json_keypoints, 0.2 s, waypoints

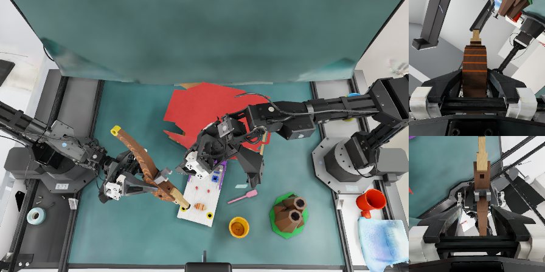R -92 49 308, -16 69 -71, -83 29 47, 47. L -121 129 236, -34 -94 -5, 84 -28 -47, 36. Camera -304 -1 906, 42 1 -91, 0 -100 -1
{"right": {"points": [-73.1, -33.5, 392.7, -64.2, 39.2, 291.9, -119.9, 59.0, 323.6]}, "left": {"points": [-80.7, 241.7, 242.2, -98.2, 121.2, 223.3, -144.8, 136.8, 249.4]}}

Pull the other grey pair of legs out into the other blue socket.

{"right": {"points": [-80.5, -25.6, 393.5, -72.3, 49.6, 294.3, -129.3, 68.0, 327.0]}, "left": {"points": [-80.7, 241.7, 242.2, -113.1, 126.2, 231.7, -129.9, 131.8, 241.1]}}
